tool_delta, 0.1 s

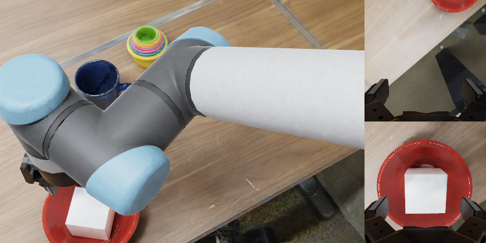R -155 666 262, 0 100 0, 99 0 -13, 85. L -275 482 89, 0 100 -2, 98 -1 -21, 85. Camera 793, 0 86 50, 100 0 0

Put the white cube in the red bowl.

done
